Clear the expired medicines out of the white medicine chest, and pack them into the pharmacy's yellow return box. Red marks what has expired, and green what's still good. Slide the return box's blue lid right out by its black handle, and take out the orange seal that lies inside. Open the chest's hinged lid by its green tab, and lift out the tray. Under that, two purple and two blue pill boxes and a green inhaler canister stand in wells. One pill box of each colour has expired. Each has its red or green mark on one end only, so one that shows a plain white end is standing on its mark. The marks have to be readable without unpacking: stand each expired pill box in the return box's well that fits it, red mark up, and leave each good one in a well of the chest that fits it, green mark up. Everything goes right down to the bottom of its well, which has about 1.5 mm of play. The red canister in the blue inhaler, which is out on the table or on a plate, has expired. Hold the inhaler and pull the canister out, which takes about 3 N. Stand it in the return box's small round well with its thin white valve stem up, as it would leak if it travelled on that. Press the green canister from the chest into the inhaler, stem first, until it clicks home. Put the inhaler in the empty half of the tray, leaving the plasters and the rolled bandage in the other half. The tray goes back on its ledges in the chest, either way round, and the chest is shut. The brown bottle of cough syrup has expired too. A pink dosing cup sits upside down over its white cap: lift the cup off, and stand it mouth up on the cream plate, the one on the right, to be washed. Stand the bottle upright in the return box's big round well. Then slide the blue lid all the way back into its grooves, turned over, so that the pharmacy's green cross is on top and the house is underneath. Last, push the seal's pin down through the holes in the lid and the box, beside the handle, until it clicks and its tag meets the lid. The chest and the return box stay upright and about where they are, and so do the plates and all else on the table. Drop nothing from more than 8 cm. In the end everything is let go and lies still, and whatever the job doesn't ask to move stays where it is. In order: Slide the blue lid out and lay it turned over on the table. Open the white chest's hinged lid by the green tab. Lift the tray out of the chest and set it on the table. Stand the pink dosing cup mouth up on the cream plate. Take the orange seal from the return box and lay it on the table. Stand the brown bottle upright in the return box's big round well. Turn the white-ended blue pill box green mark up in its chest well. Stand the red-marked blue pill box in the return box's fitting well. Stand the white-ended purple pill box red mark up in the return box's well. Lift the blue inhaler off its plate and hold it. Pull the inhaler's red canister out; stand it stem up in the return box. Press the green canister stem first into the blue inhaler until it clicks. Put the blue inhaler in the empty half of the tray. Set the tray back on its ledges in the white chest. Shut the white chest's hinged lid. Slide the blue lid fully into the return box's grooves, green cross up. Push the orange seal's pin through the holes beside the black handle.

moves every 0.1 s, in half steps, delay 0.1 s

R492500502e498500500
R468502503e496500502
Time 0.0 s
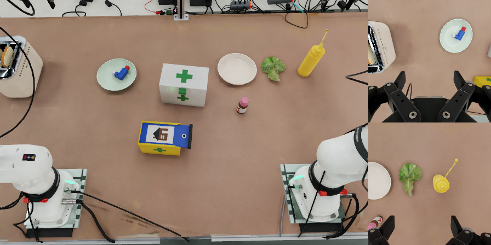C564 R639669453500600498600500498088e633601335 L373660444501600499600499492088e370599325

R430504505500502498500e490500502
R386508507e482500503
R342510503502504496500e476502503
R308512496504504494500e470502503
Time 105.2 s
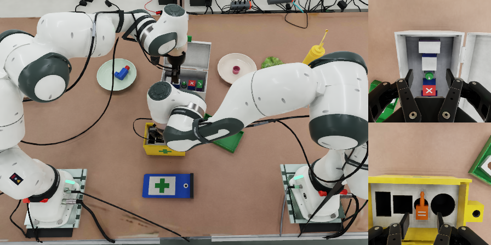C564 R484744352502600500600498498048e581616323 L492734423500600499512501599064e408622351

R496530502
R496530502
R496526502
R496520502
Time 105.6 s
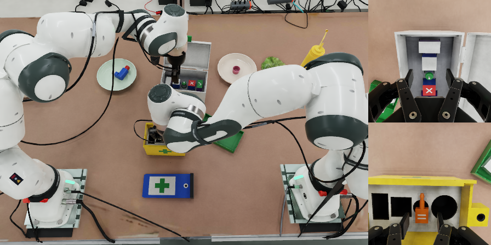C564 R484747352502600500600498498048e580617323 L492734423500600499512501599064e408622351

R496514502
R496510502
R496508502
R498506502
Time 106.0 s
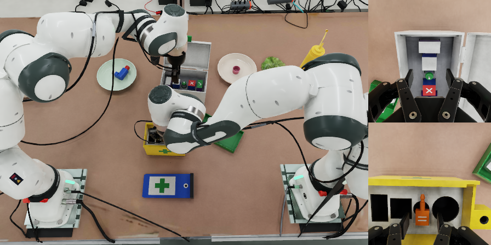C564 R483748352501600500600499498048e579618324 L492734423500600499512501599064e408622351

R500506500
hold
hold
hold
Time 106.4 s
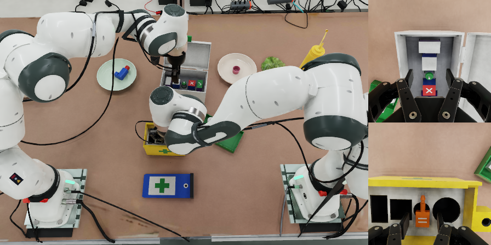C564 R483749352500600500600500498048e579618324 L492734423500600499512501599064e408622351

hold
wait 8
R500498500500500500460
R500498500500500500460
R500498500500500500460
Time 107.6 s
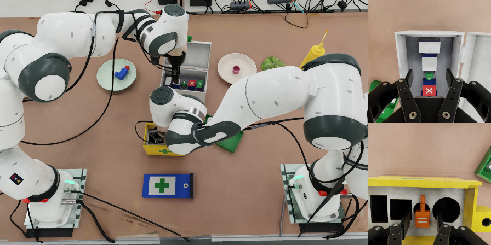C564 R483749352500600500600500498030e579617324 L492734423500600499512501599064e408622351

R500498500500500500470
R502494500500500500479
R502494500500500500479
R502494500500500500479
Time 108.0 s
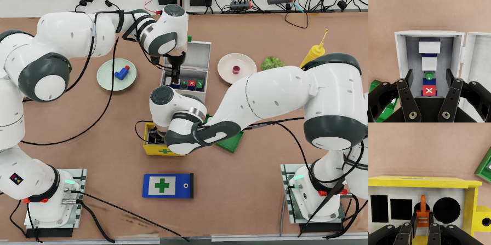C564 R483748352500600500600500498021e580617323 L492734423500600499512501599064e408622351

R502494500
R502494500
R502494500
R502494500
R502472500
R502450500
R504422500
R508404500
R510404500
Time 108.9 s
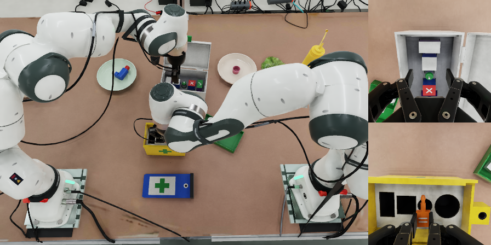C564 R482740352498600500600502498021e583615323 L492734423500600499512501599064e408622351

R510410504
R510444506502454496490
R510472508504408496490
R508494510506372494490
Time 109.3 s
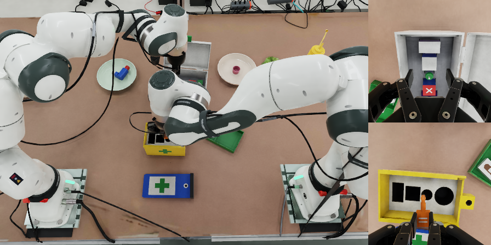C564 R482728351497600498598503517021e588611323 L492734423500600499512501599064e408622351

R507504512506356494490
R505504512506352494490
R503504512506348496490
R501502514506348496490
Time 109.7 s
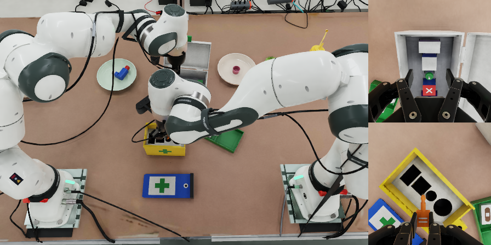C564 R483729351498600497558503581022e589611325 L492734423500600499512501599064e408622351

R501502512508346496490
R501502512508346496490
R501502512506346496490
R522504503506386496490
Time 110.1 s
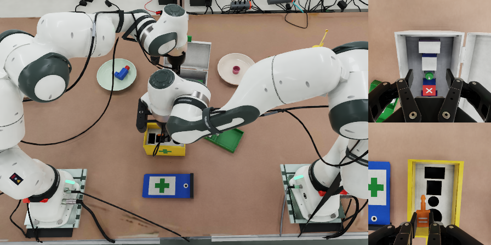C564 R483729351498600498480502598022e590610327 L492734423500600499512501599064e408622351

R544506496506424496490
R571508485506448494490
R593506474506456496490
R597502472508462498490
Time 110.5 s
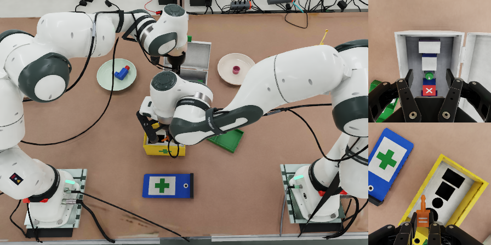C564 R489730348500600497447503585022e593609327 L492734423500600499512501599064e408622351

R603500473508464500490
R605500473508464500490
R603502475506464500490
R603504475506464502490
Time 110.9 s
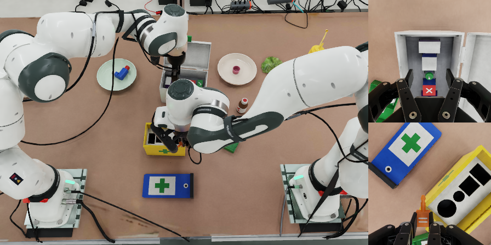C564 R502731342501600498432502573022e602604323 L492734423500600499512501599064e408622351

R603504473506464502490
R599502472504466502490
R597510470504466502490
R595520468502468502490
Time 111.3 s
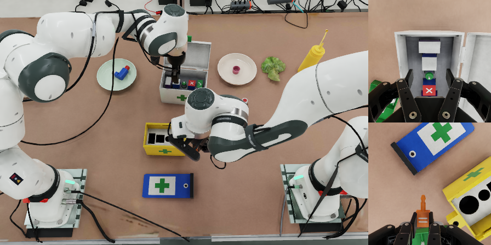C564 R517732337501600499418501557022e613600319 L492734423500600499512501599064e408622351

R583524470502472502490
R575542471500476502490
R565554473500478504490
R555558474500480504490
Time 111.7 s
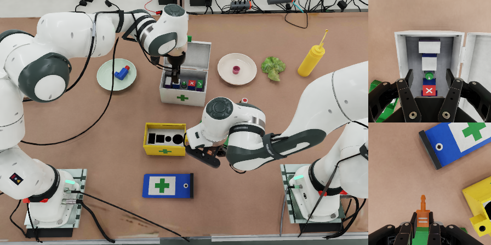C564 R527738334501600500411501546022e618599316 L492734423500600499512501599064e408622351

R549568478500484502490
R543576478500486502490
R535576482500486502490
R521580487500490500490
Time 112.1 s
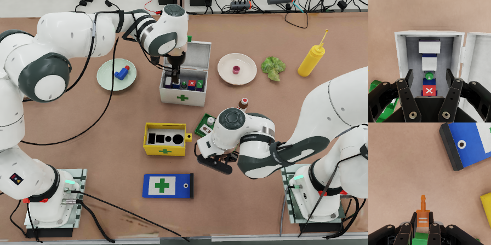C564 R534747331500600500408500539022e617599317 L492734423499600499512501599064e408622351

R510576490500492498490
R500568496
R496558498
R494550502
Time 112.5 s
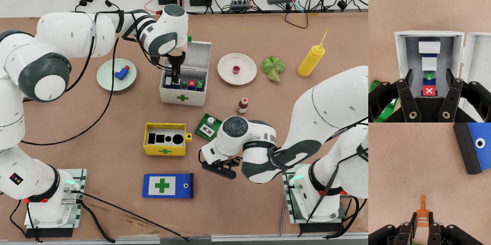C564 R537756329500600499407500536022e610601319 L492734423499600499512501599064e408622351

R494540506
R492534508
R490530506
R490530506
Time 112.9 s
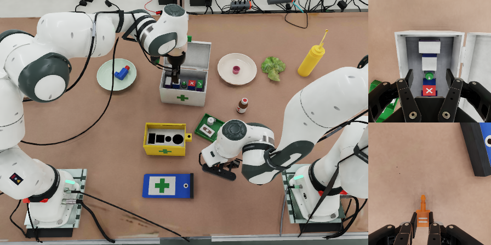C564 R537761329500600499406501535022e606602321 L492734423499600499512501599064e408622351

R490530506
R490532506
R488526503
R488520503
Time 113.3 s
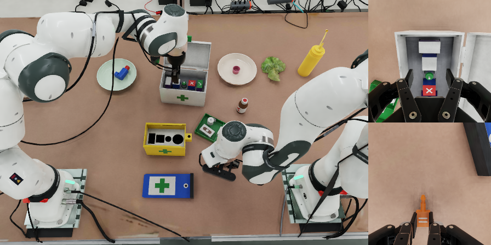C564 R537763329500600499406501535022e604603322 L492734423499600499512501599064e408622351

R488516503
R488512503
R490512504
R490512504
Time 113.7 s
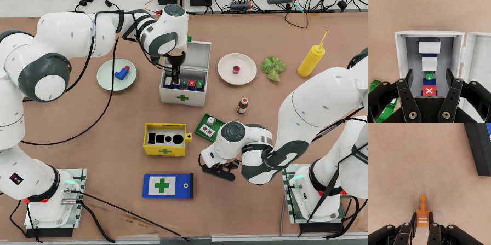C564 R537764330500600499406501535022e602604323 L492734423499600499512501599064e408622351

R492512502
R494510500
R496506500
hold
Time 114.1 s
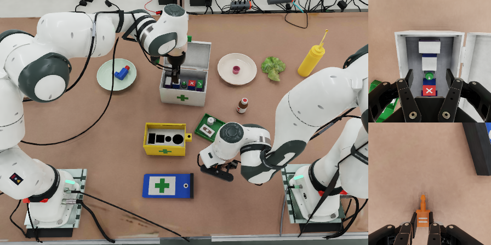C564 R536765330501600499407501536022e600605323 L492734423499600499512501599064e408622351

hold
R500496500
R502496500
R502496500
R502496500
R502496500
R502496500
R502496500
R502496500
R502496500502500502519
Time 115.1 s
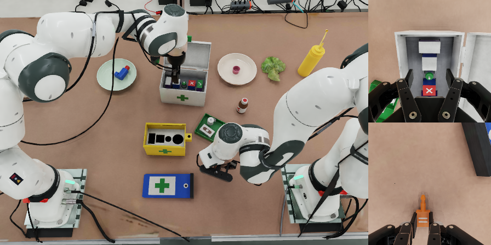C564 R536766330501600499407501536022e600605323 L492734423499600499512501599064e408622351

R502496500502500502519
R502496500500500500519
R504496500500500500510
R506496500
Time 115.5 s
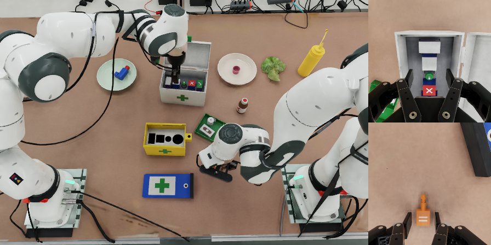C564 R535765330500600500407500536040e600605323 L492734423499600499512501599064e408622351

R506496500
R506498500
R506498500
R504500500
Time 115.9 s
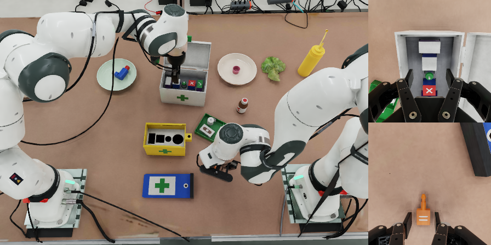C564 R535765330500600500407500536040e600605323 L492734423499600499512501599064e408622351

hold
hold
R500476500
R500452500
R502432502
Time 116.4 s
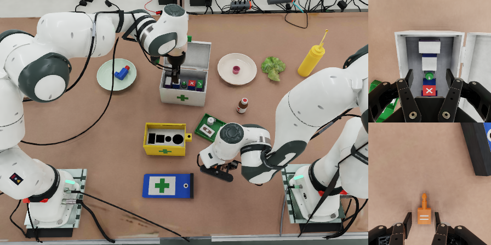C564 R535764330500600500407500536040e603604322 L492734423499600499512501599064e408622351

R502418504500502500500
R503418522500508500500
R502424540500514500500
R501424572498526500500
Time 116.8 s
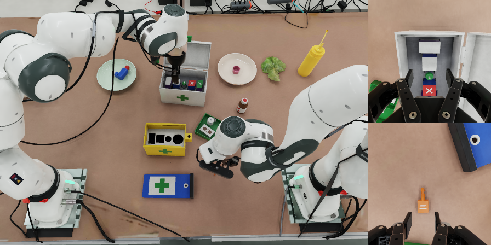C564 R535752332499600501408499540040e613600319 L492734423499600499512501599064e408622351

R496422596498536498500
R495420616498542498500
R493418624498548498500
R501432612496546500500
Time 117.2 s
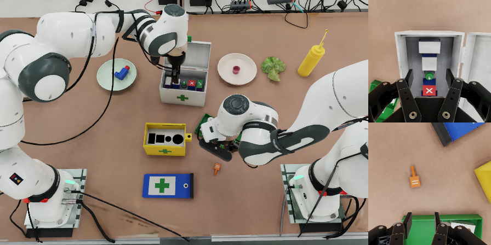C564 R536739351500600501420499560040e622598318 L492734423499600499512501599064e408622351

R508448598496544500500
R514460587496540498500
R525472579498538498515
R533478578498536498515
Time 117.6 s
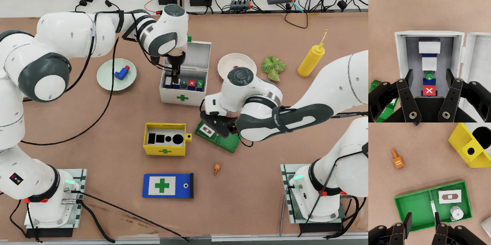C564 R540733363499600501432499573041e626598318 L492734423499600499512501599064e408622351

R539480580498536498514
R527484559498526498500
R531486559498526498500
R537490564500528498500
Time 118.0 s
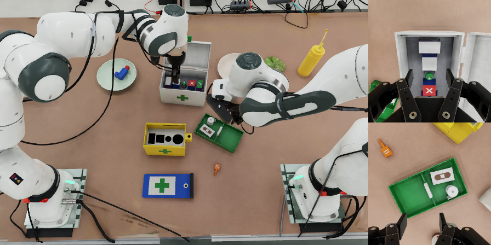C564 R547732374499600500445500583055e629598318 L492734423499600499512501599064e408622351

R547490572500532498500
R537492560500524496500
R541492562500524496500
R545492566500526496500
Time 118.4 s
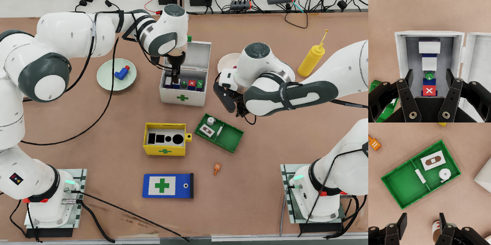C564 R553731382498600499457500590055e630598319 L492734423499600499512501599064e408622351

R553492576500530496500
R543492564502524496500
R543492566502524494500
R541492564502522494500
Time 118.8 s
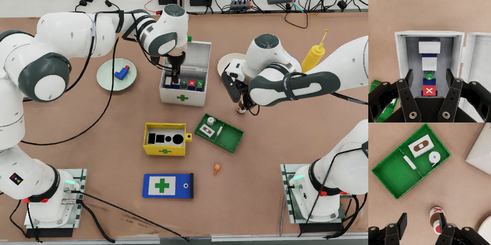C564 R560731389498600499468500595055e631598320 L492734423499600499512501599064e408622351

R539492566502522494500
R532494557500518494500
R526504549500514494500
R520514543500512494500
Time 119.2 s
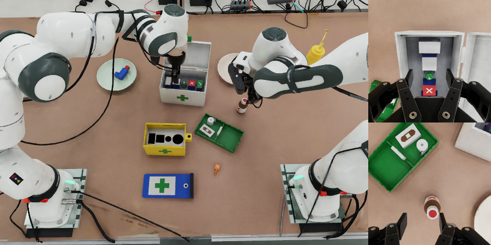C564 R566730396497600499477500597055e632598320 L492734423499600499512501599064e408622351

R514520539500510494500
R509526532500508494500
R503530530502504494500
R497534528502502494500
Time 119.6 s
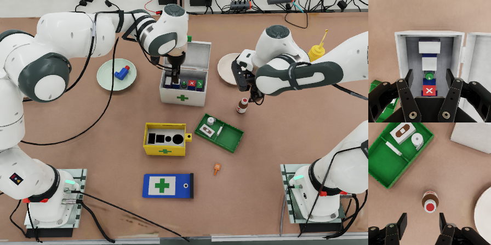C564 R568731397498600499480501598055e631598321 L492734423499600499512501599064e408622351

R495534528502502494500
R495536526
R495534526
R495526526
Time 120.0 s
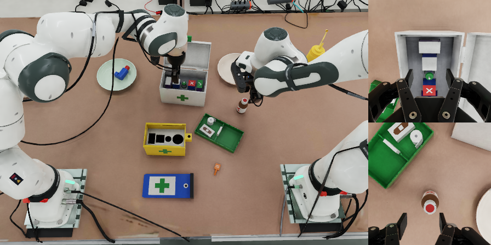C564 R568735397499600498480501598055e629598323 L492734423499600499512501599064e408622351

R495520526
R495516526
R493514526
R493512526
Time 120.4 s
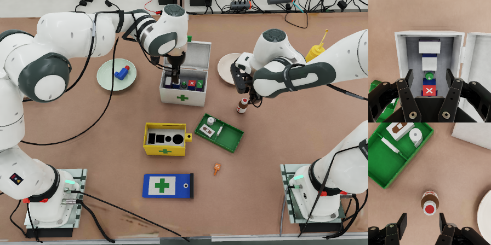C564 R568736398499600499480501598055e628599324 L492734423499600499512501599064e408622351

R495512524
R497510520
R497506512
R500502506
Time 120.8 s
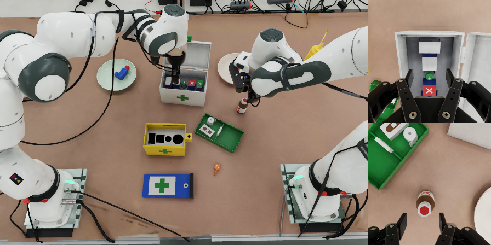C564 R568737400500600499481501598055e626599326 L492734423499600499512501599064e408622351

hold
R500494496
R500494496
R500494494
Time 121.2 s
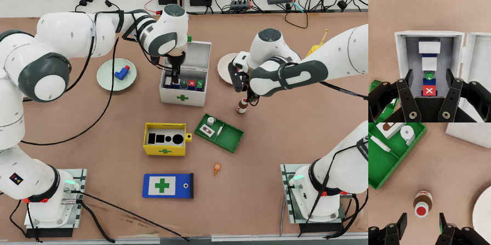C564 R567738401501600500481501598055e625599327 L492734423499600499512501599064e408622351

R500494494
R500494494
R502494496
R502494496
R502496496
R502496494
R504498494
R504500494
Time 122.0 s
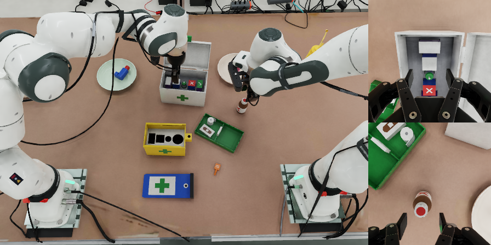C564 R567737401500600500481500598055e625599327 L492734423499600499512501599064e408622351

R504502494
R504502494
R502502496
hold
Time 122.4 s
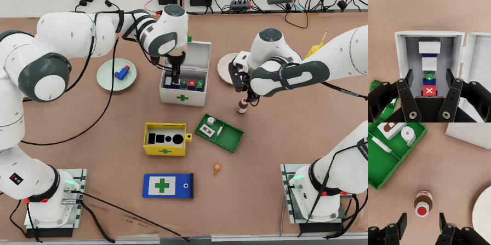C564 R567737401500600500481500598055e625599326 L492734423499600499512501599064e408622351

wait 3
R500514498
R500526496
R500540496
R496550498
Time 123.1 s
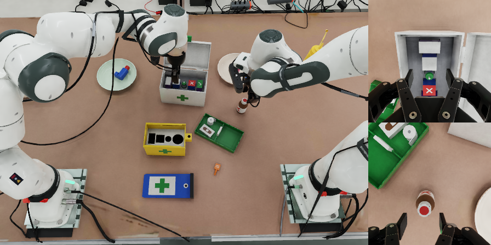C564 R568738399501600499481501598055e625599327 L492734423499600499512501599064e408622351

R494558502
R492564504
R490552506
R488540507
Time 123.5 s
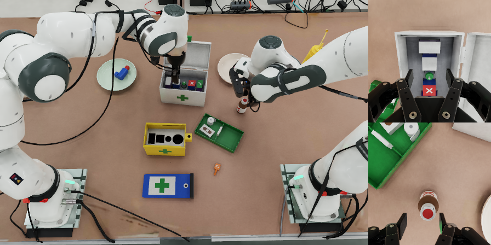C564 R569744398501600499481501598055e623600328 L492734423499600499512501599064e408622351

R486526509
R486518509
R486514509502502504460
R486514509502502504460
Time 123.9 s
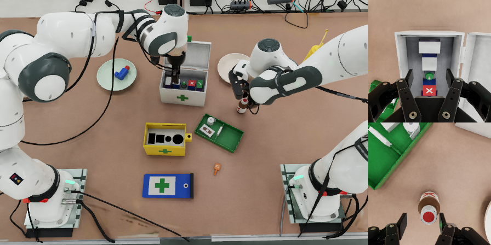C564 R569746398501600500480500598054e622600330 L492734423499600499512501599064e408622351

R488514507500502502460
R492514504498502502463
R494512502498500500474
R494510502498500500474
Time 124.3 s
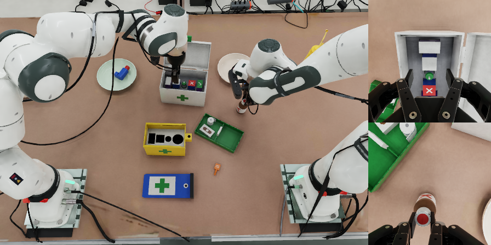C564 R568746399500600500482500598027e621600330 L492734423499600499512501599064e408622351

R496510502498498500474
R496510502
R496510502
R496510502
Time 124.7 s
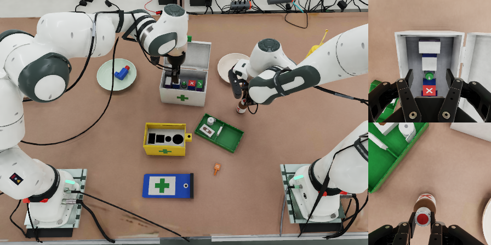C564 R568746399500600500482500598027e621600330 L492734423499600499512501599064e408622351

R496510502
R496488502
R496464502
R496434500
R500406500
R496392492
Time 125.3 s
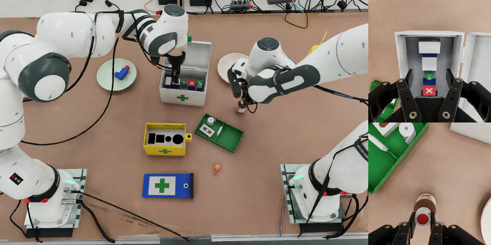C564 R567743400500600499482501598027e622600329 L492734423500600499512501599064e408622351

R493388484502502500490
R480398461502506500490
R466412444502508498490
R474434451502508496490
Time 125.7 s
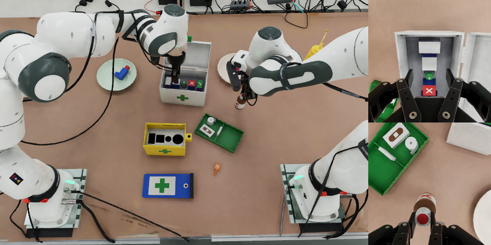C564 R562731396498600499484501599027e628598323 L492734423500600499512501599064e408622351

R470440449502508496490
R468440449502510496490
R462436444502512496490
R474442457502510498490
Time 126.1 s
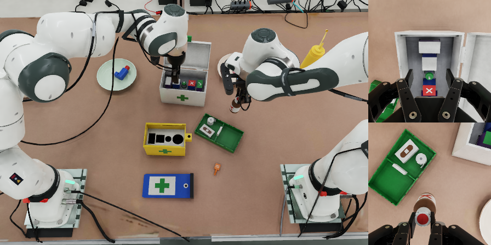C564 R555727388499600499489501599027e630598319 L492734423500600499512501599064e408622351

R472440455502510498490
R468438451500512498490
R461432442500514498490
R470440455500510498490
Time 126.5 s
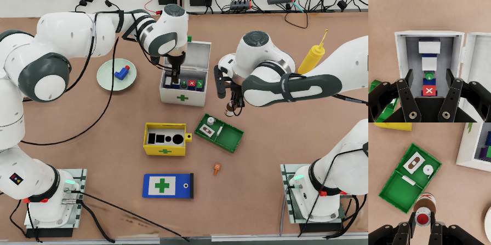C564 R546721380500600500494500600027e631598317 L492734423500600499512501599064e408622351

R464440454500510498490
R460442454500510500490
R450440448500512500490
R464448460500508498490
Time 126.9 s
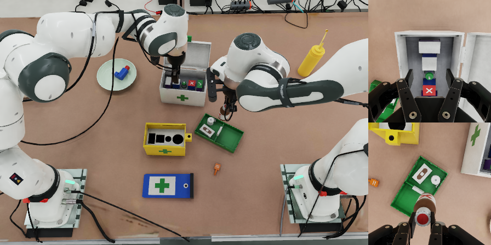C564 R538716373499600500498500600027e630598316 L492734423500600499512501599064e408622351

R456454464500508498490
R447458468498506498490
R433462465498508498490
R447470476498506496490
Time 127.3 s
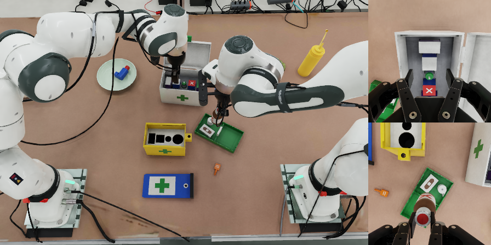C564 R531713368498600500500500600027e629598316 L492734423500600499512501599064e408622351

R439476479498504496490
R433480481498504496490
R421478480
R439480485498502494490
